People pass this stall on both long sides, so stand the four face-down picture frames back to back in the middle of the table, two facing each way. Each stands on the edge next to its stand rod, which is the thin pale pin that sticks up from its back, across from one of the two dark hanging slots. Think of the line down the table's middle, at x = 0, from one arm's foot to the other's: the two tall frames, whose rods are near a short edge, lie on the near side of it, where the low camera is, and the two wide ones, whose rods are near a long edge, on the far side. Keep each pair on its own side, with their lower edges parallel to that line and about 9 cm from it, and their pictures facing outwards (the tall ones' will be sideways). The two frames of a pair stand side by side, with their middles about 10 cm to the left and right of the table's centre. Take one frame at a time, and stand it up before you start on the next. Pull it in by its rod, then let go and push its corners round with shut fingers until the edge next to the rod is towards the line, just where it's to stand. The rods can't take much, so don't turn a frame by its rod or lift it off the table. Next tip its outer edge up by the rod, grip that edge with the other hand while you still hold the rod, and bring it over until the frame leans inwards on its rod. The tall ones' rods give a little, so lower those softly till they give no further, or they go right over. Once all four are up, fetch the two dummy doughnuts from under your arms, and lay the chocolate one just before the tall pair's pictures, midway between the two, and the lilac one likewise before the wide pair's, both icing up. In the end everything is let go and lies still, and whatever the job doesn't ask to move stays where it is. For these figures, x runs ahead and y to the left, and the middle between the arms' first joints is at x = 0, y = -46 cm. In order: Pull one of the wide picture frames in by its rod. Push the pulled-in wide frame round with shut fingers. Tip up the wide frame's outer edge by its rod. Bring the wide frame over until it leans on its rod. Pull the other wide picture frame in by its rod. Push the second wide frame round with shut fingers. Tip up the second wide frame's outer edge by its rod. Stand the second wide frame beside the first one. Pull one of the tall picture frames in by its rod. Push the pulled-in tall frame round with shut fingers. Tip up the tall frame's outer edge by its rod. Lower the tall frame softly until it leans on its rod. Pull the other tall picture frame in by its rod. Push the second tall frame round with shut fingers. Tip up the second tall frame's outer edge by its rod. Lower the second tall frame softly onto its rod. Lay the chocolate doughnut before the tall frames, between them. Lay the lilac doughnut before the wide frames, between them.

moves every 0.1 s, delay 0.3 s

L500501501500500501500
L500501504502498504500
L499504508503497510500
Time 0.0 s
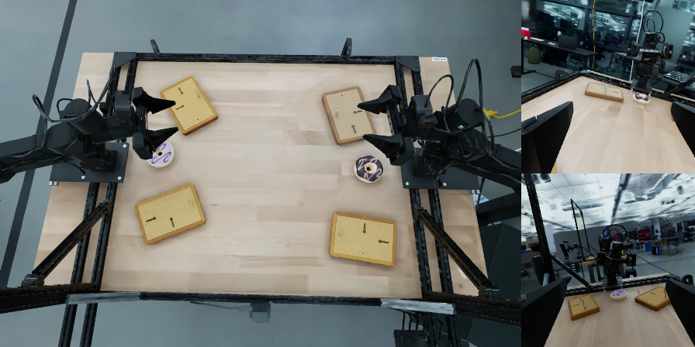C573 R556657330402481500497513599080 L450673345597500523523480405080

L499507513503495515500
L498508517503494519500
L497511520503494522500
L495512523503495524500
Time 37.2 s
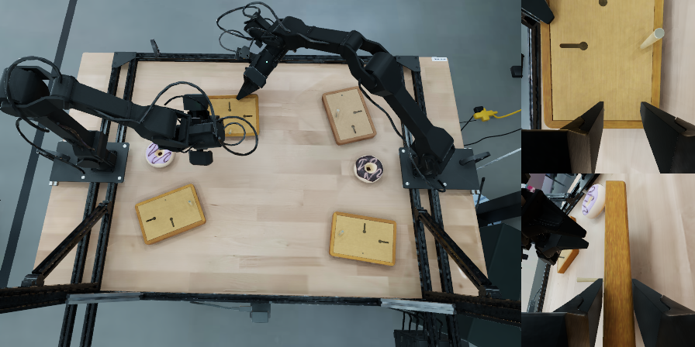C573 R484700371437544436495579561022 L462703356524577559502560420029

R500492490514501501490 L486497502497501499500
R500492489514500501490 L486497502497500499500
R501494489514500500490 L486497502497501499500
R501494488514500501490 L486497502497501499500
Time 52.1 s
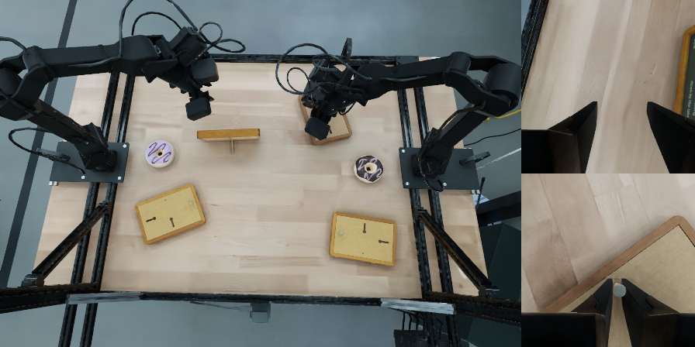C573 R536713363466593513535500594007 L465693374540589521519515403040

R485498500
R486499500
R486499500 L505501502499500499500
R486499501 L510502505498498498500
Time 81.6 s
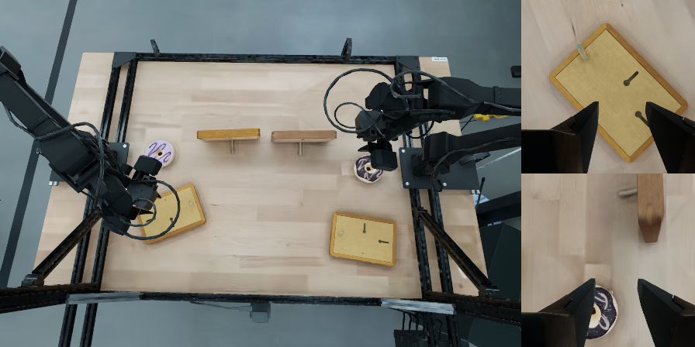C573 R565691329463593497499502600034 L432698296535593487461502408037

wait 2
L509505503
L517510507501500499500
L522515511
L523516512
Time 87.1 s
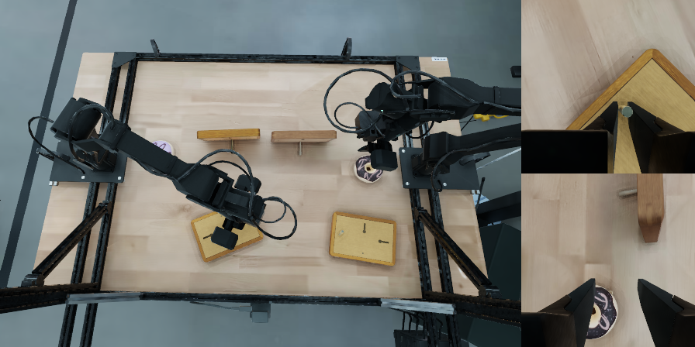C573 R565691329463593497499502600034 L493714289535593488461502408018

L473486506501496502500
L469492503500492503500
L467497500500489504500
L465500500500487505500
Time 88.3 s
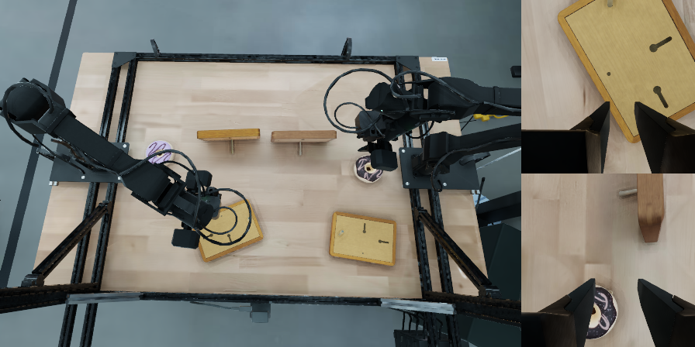C573 R565691329463593497499502600034 L463706290528596496488500401019

L490500500500497502500
L492500500500497501500
L494500500
L494501501501498501500
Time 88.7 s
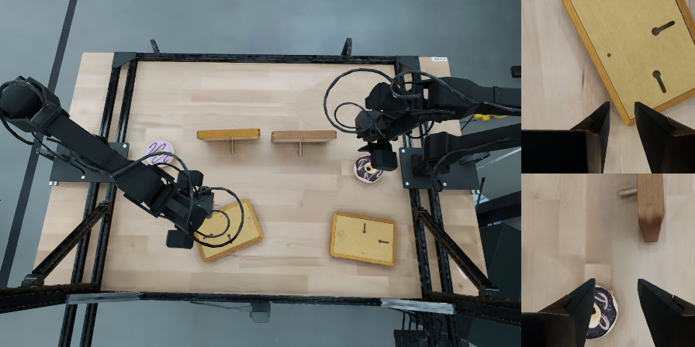C573 R565691329463593497499502600034 L459706290526597498492500400019

L495500501
L495500501500497501500
L495500499
L496500500
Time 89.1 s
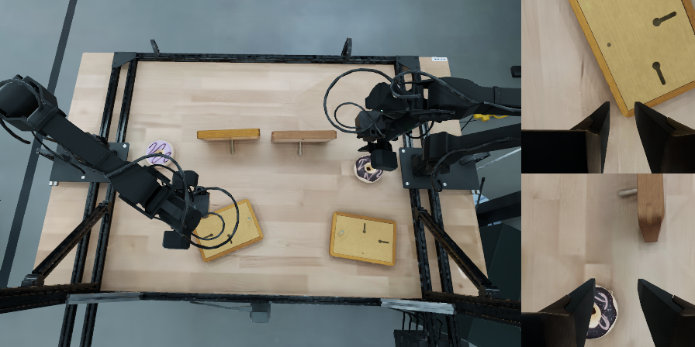C573 R565691329463593497499502600034 L457705290525597499495500400019

hold
hold
hold
hold
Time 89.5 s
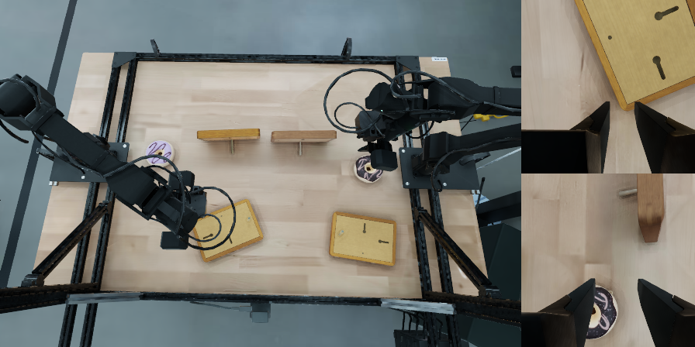C573 R565691329463593497499502600034 L455705290525597499497499400019

R496499499
R488496497501498501500
R475492492501496501500
R462490486500495502500
R451490479500494503500
R443492470500493503500
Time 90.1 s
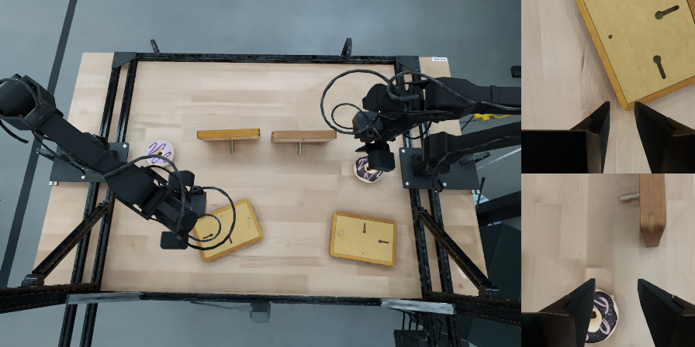C573 R560689328463593497496501600034 L455705290525597499497500400019

R438496459500491503500
R436502449500491504500
R438508439499492505500
R443514431498492504500
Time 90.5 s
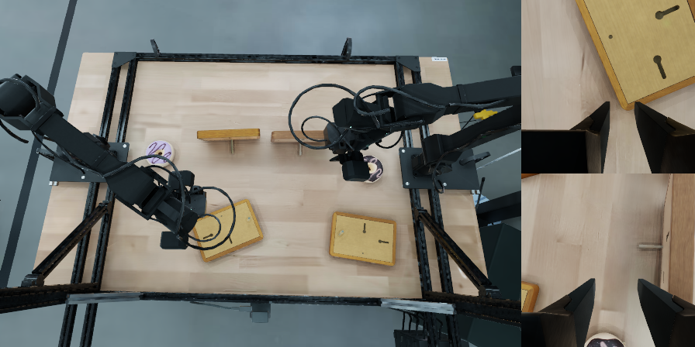C573 R538687317460591494486501599034 L455705290525597499497500400019

R451518425498491504500
R461523426498492503500
R471524431498493503500
R480523440498494503500
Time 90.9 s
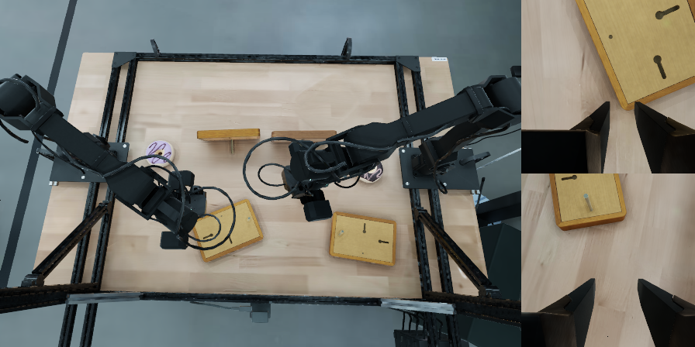C573 R516693291456589487474501597034 L455705290525597499497500400019

R488519453499496502500
R494511471
R497505490
R498501498
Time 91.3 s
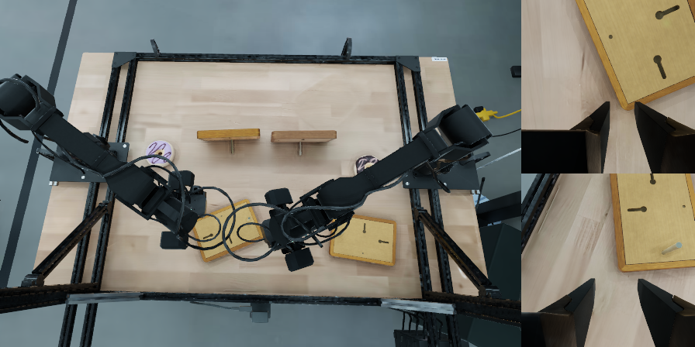C573 R507702267454587482465501594034 L455705290525597499497500400019

hold
hold
hold
hold
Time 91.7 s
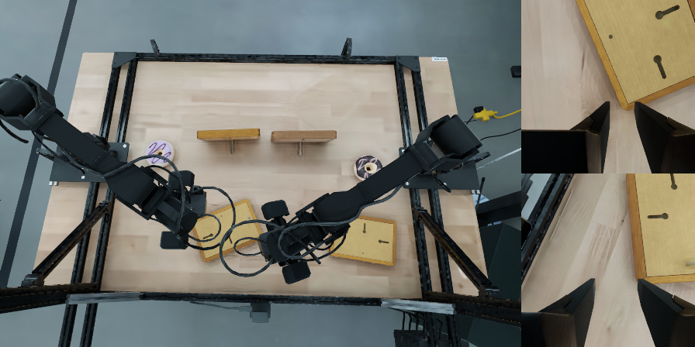C573 R506703264454587482466501594034 L455705290525597499497500400019

hold
R497505500500499498492 L500504504500500501495
R492508500501499496492 L500508507501500503495
R489510500502500495485 L500510508500500504491
R489509500502500495489 L500510508500500503494
R490510499501500496485 L499511508500500503494
R490510499501500496490 L499511508500500504500
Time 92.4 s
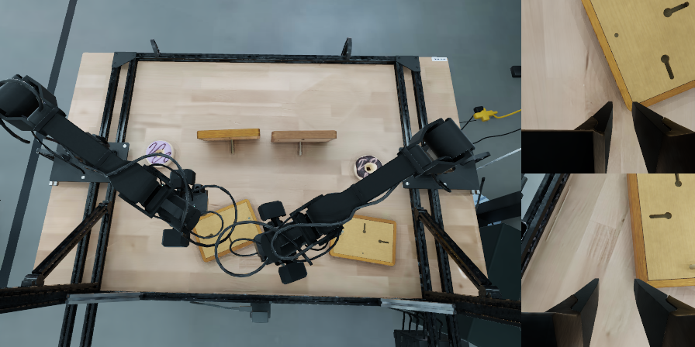C573 R504706264458589483465502594024 L455707292522598500497501400012

R491511499502500496492 L500511505500500503494
R492511500502500496500 L501512503
R494513501501500498494 L500513500
R496514502 L501513499500500501500
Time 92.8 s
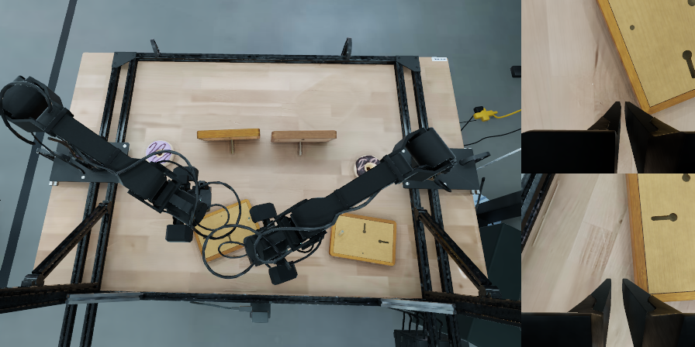C573 R500710264463592485466502594006 L455711295518598499497500400000

R498514502 L501513498
R499515503 L501513497
R498509506 L502508495
R496503509 L502503492
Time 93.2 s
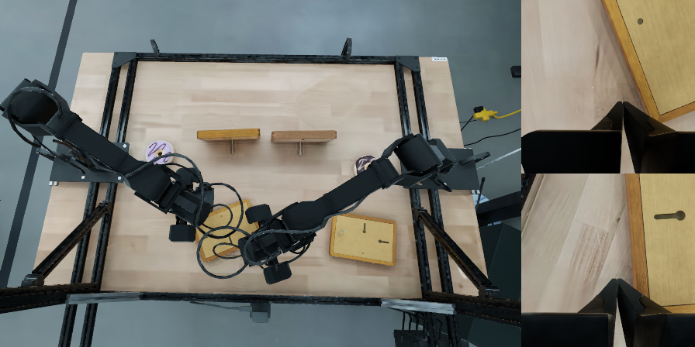C573 R499716265465593486466501594000 L456716295517599500497500400000

R499500510500500499500 L501499489500500499500
R504501511501500498500 L498499488500500498500
R505500511 L495501488500500497500
R504499511 L496501487
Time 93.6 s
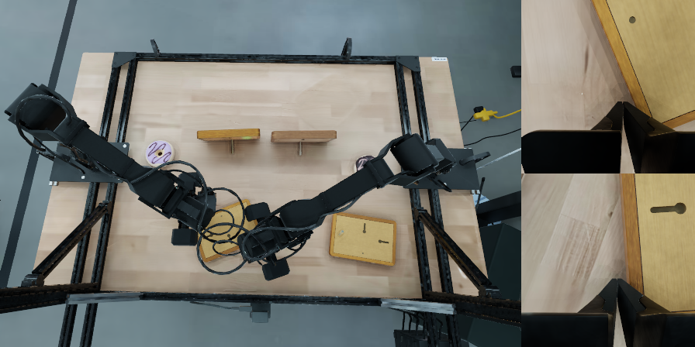C573 R498718267465593486466502594000 L456718292517599500497500400000

R504500512 L497500487499500497500
R504500512 L499499487499499497500
R503501512 L499500487500499497500
R501500512 L499500487500500497500
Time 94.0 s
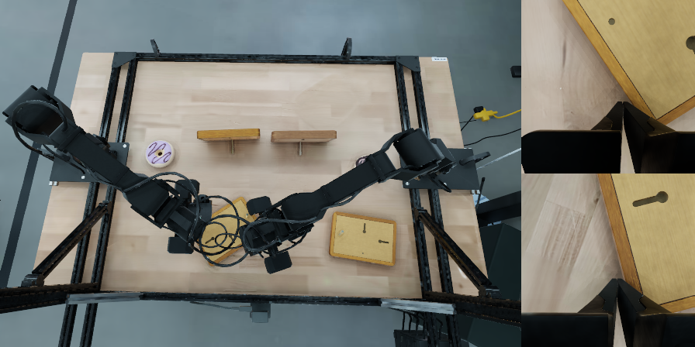C573 R500718272467593486466502594000 L455718287520598499496500400000

R501501513 L500500487500500497500
R500500513 L501500487500500497500
R499500513 L502500487500500497500
R499500513 L502500486500500497500
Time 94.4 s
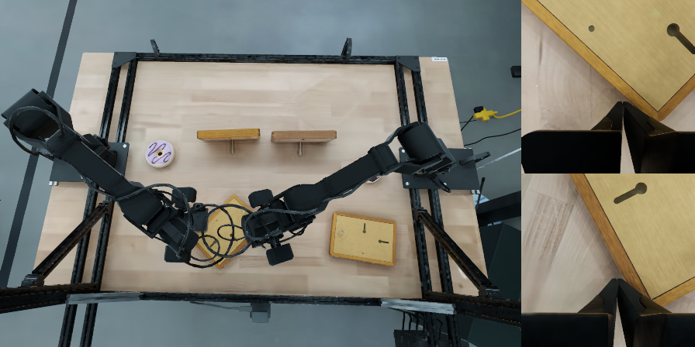C573 R501718276467593486466502594000 L454719282525597499497500400000

R498499513 L503499487500499497500
R497500513 L504499487499500497500
R495499513 L504500487499500497500
R495499513 L505500487500500497500
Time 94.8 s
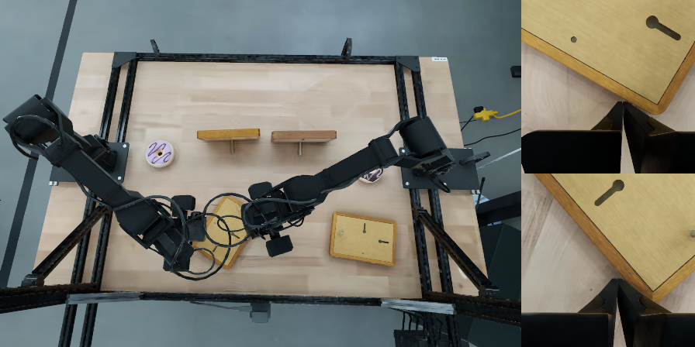C573 R501718281467593486466502594000 L455719277529596500497501400000

R493499511 L506499488
R493499511 L507499489500500497500
R493499511 L507500489500500497500
R492500511 L508500489500500497500
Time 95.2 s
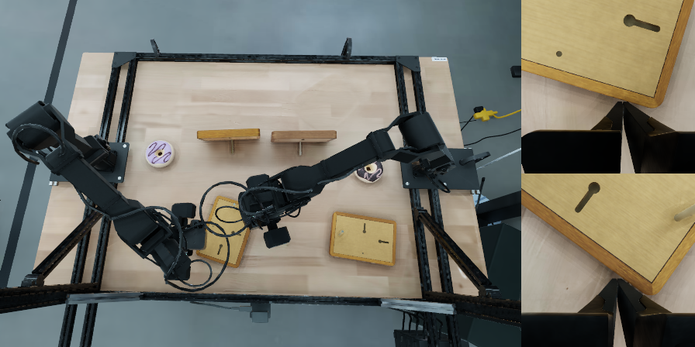C573 R499718286467593486466502594000 L457718272533595499497500400000

R494500507 L504500494
R498500502 L501500498
R501495500 L499495500
R503490499 L497489500
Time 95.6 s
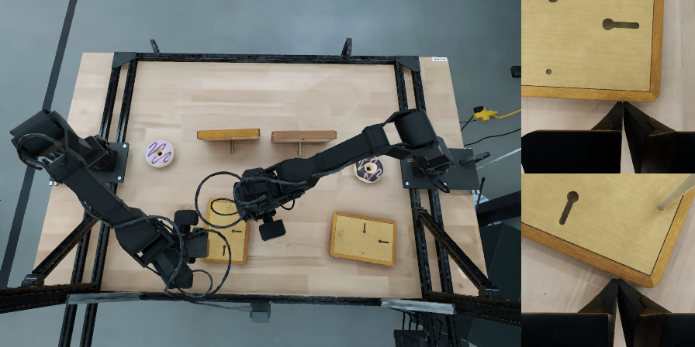C573 R496718291467593486466502594000 L459719268536593499496501400000

R503486500 L496486501
R502486501 L497486500
R502486500501500501514 L499490504500500500514
R501486499502500502505 L502491508500500500507
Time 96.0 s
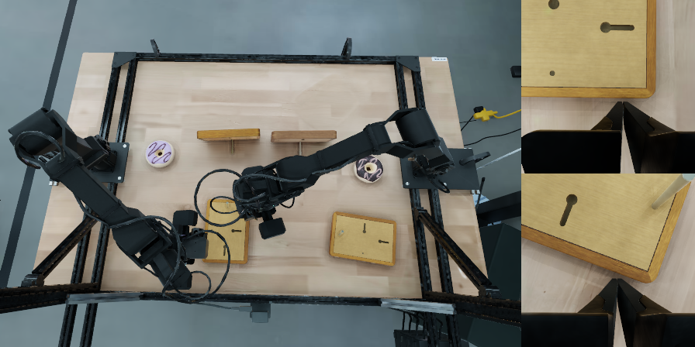C573 R497715291467593486466502594000 L459715268536593500497501400000

R501487496504501503505 L503496512500499501506
R500488494505501503500 L503500513
R499489491507501505505 L505501513500500502500
R498491490508502506505 L505501514
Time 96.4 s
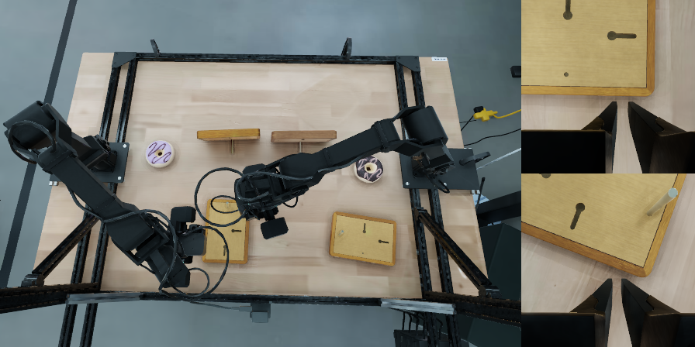C573 R497710290465593488466499594003 L459711270536593500497501400006

R499493490509502506507 L505500513500500501507
R498493490508502506506 L505501514500500501507
R498493490508502506508 L506501513500500502507
R497492489508502506506 L505500513
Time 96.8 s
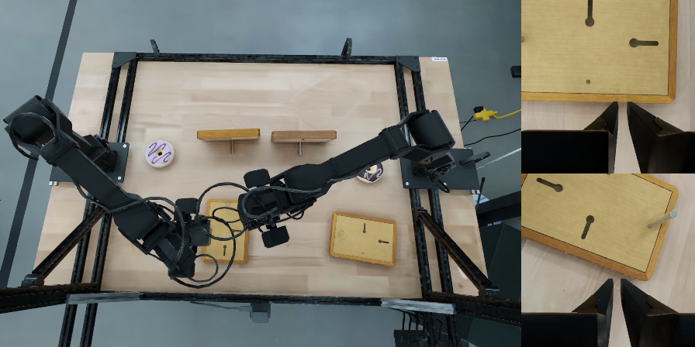C573 R497707286459591499468486594008 L461712276534594500498501400009

R498492489509502506508 L505500512500500501506
R498493489509501506505 L505501513500501501505
R498493490509502506507 L505501513500501502506
R498493490509502506505 L505501513
